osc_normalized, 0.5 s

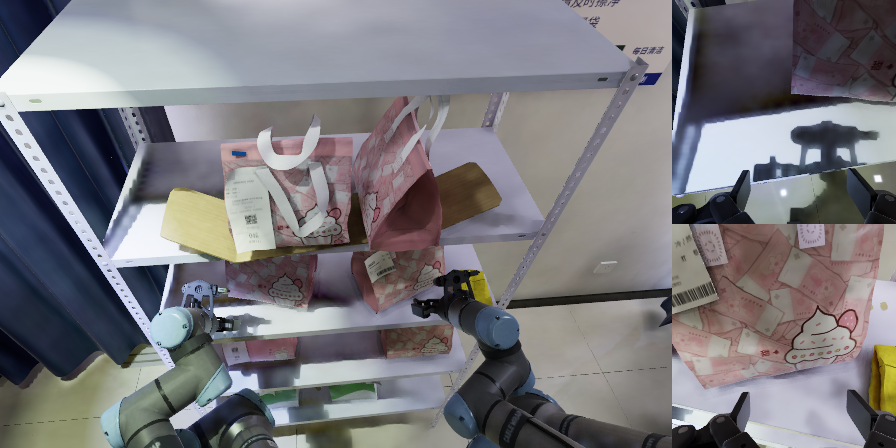R 397 -253 104, 67 23 -70, 31 -95 -2, 88. L 322 313 90, 51 1 -86, -3 -100 -3, 88. Camera -213 -3 1062, 67 0 -74, 1 -100 0

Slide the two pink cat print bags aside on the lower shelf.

[0.008, 0.049, -0.076, -0.007, 0.021, 0.014, -1.00, 0.081, -0.153, -0.064, -0.014, -0.053, -0.033, -1.00]
